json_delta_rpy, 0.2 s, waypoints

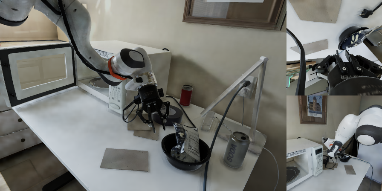R 555 -183 102, -30 -66 -69, 64 -67 37, 34. Camera 58 -508 479, 71 59 -39, 66 -75 7

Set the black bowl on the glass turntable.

{"arm": {"position": {"x": -1.4, "y": -0.5, "z": 0.3}, "rotation": {"roll": 0.5, "pitch": 0.2, "yaw": 0.5}}}
